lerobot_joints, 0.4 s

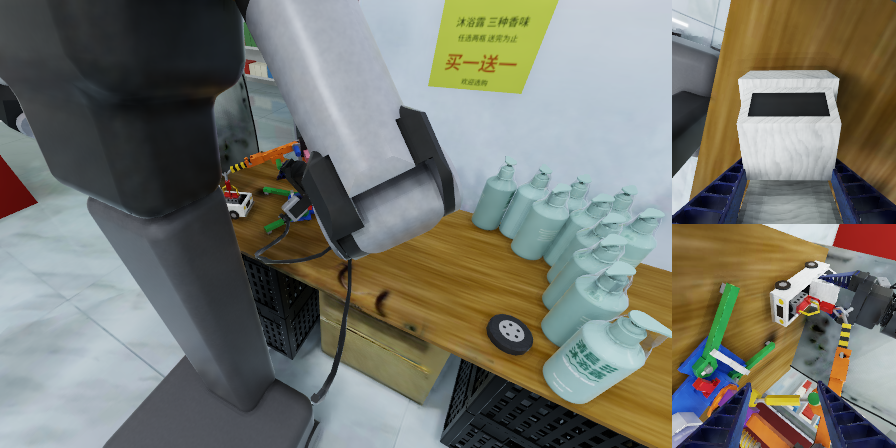R joints 5 -38 26 -105 -87 44 79, 243 -46 170, 18 82 -55, -21 57 79, 60. L joints -1 31 -17 -106 28 86 -42, 234 255 70, -1 0 -100, 94 33 0, 66. Camera -279 -440 585, 69 33 -64, 44 -90 1
{"right_j1.pos": 5.0, "right_j2.pos": -38.2, "right_j3.pos": 26.3, "right_j4.pos": -105.5, "right_j5.pos": -87.4, "right_j6.pos": 43.7, "right_j7.pos": 78.5, "right_grip.pos": 58, "left_j1.pos": -0.9, "left_j2.pos": 30.8, "left_j3.pos": -17.1, "left_j4.pos": -105.7, "left_j5.pos": 28.4, "left_j6.pos": 86.1, "left_j7.pos": -42.2, "left_grip.pos": 64}

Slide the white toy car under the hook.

{"right_j1.pos": 5.0, "right_j2.pos": -38.2, "right_j3.pos": 26.3, "right_j4.pos": -105.5, "right_j5.pos": -87.3, "right_j6.pos": 43.9, "right_j7.pos": 78.6, "right_grip.pos": 58, "left_j1.pos": -0.5, "left_j2.pos": 30.8, "left_j3.pos": -17.3, "left_j4.pos": -106.3, "left_j5.pos": 28.2, "left_j6.pos": 85.8, "left_j7.pos": -42.4, "left_grip.pos": 24}
